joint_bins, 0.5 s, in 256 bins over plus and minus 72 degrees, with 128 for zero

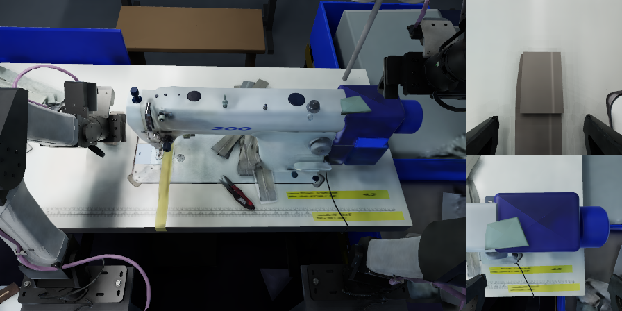R joints -14 75 91 -79 -5 -12, 276 -337 318, 47 -2 -88, -1 -100 2, 90. L joints 0 100 39 10 0 0, 390 282 38, 63 -1 -77, -1 -100 0, 62. Camera -134 -1 758, 52 -4 -85, -2 -100 4

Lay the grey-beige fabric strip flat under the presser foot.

128 128 128 128 128 128 255 128 123 122 129 128 128 176
